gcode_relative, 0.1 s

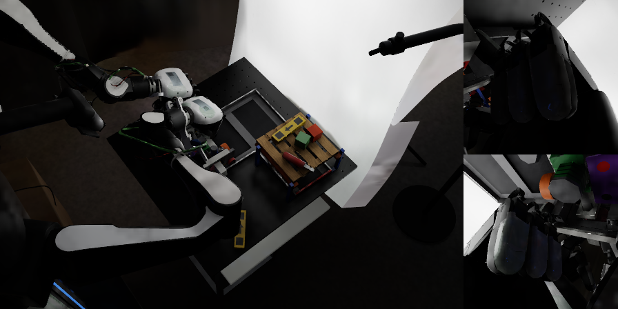R 408 64 61, 1 53 -85, -100 8 3, 73, tips 34 120 72, 36 21 80, 23 74 6, 39 72 -7, 54 70 -20. L 414 143 46, -4 -57 -82, 100 -8 1, 17, tips 36 -95 72, 35 -52 75, 19 -74 13, 34 -73 -1, 48 -73 -14. Camera 27 -540 1142, 33 39 -86, 76 -65 0

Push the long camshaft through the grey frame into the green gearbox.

T1 G91 G1 X0.0 Y0.0 Z0.0 A0.0 B0.0 C0.0 S59.7
T2 G91 G1 X-0.1 Y-0.9 Z-0.6 A0.0 B0.0 C0.0 S0.0
